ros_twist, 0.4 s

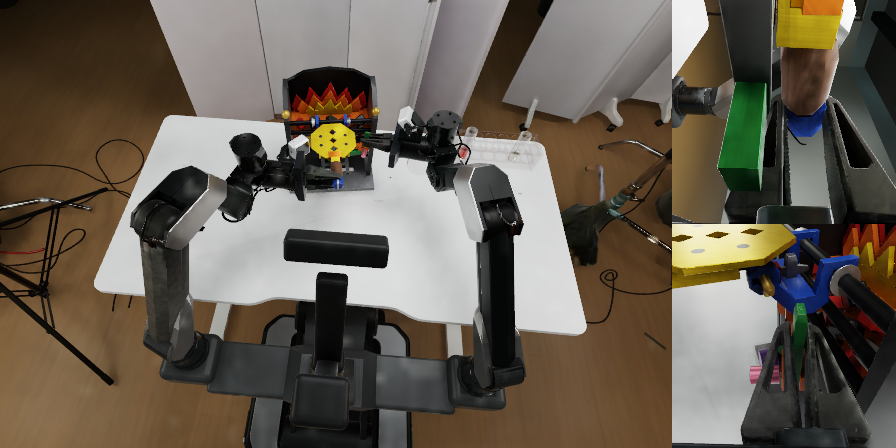R 475 -43 210, 17 98 -5, 98 -17 0, 8. L 314 24 257, -6 -100 3, 5 2 100, 22. Camera -163 -15 902, 50 3 -87, 8 -100 1

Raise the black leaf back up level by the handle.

right_twist: {linear: {x: -0.006, y: 0.002, z: 0.003}, angular: {x: 0.00, y: 0.00, z: 0.00}}
right_gripper: {position: 0.007}
left_twist: {linear: {x: 0.031, y: 0.003, z: 0.074}, angular: {x: -0.07, y: 0.55, z: 0.00}}
left_gripper: {position: 0.000}
